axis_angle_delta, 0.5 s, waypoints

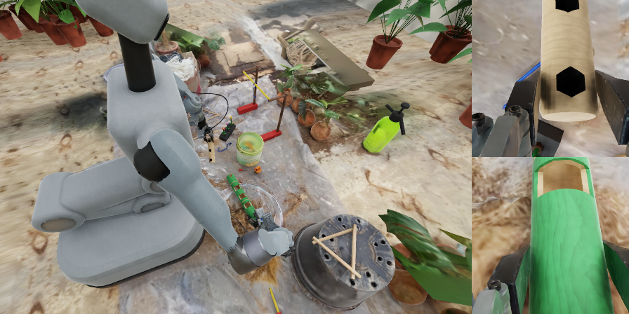R 302 -190 28, -9 72 -68, 99 13 1, 52. L 217 318 128, 20 -18 -96, -85 46 -26, 38. Camera 61 -565 1149, 21 56 -80, 94 -35 0

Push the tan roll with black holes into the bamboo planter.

right position: 0.0 0.0 0.0; rotation: -0.39 0.79 0.47 0.2; gripper: 1.1
left position: 2.1 -2.9 -4.0; rotation: -0.75 0.41 0.51 38.2; gripper: 0.0
